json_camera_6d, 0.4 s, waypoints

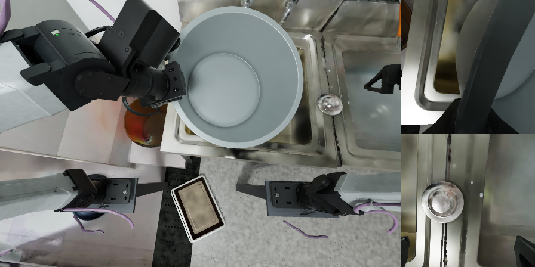R 510 -129 456, 1 -4 100, 100 2 -1, 89. L -56 -105 413, 34 -11 93, 91 -20 -36, 14. Camera 712, -1 -27 -96
{"right": {"position": [0.510, -0.129, 0.456], "rotation": [0.021, -0.999, -0.037, 1.000, 0.021, -0.008], "gripper": 0.089}, "left": {"position": [-0.056, -0.105, 0.413], "rotation": [-0.227, -0.973, -0.037, 0.913, -0.199, -0.356], "gripper": 0.014}}

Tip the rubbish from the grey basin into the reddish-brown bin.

{"right": {"position": [0.510, -0.129, 0.456], "rotation": [0.021, -0.999, -0.038, 1.000, 0.021, -0.008], "gripper": 0.090}, "left": {"position": [-0.008, -0.069, 0.432], "rotation": [-0.328, -0.908, 0.262, 0.861, -0.401, -0.312], "gripper": 0.000}}
